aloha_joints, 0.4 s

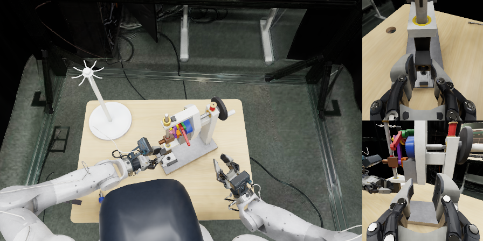R joints -52 -1 -7 -124 -31 15 -58, 353 -211 261, 79 54 29, 56 -83 0, 32. L joints 40 -44 3 -99 35 -1 11, 419 7 135, 45 -85 -28, -88 -47 0, 25. Camera 17 -44 1255, 44 -3 -90, -1 -100 2
[0.703, -0.775, 0.051, -1.725, 0.612, -0.013, 0.195, 0.20, -0.903, -0.024, -0.114, -2.167, -0.534, 0.259, -1.011, 0.25]

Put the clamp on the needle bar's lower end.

[0.708, -0.783, 0.053, -1.711, 0.613, -0.018, 0.201, 0.29, -0.903, -0.024, -0.114, -2.167, -0.534, 0.259, -1.011, 0.25]
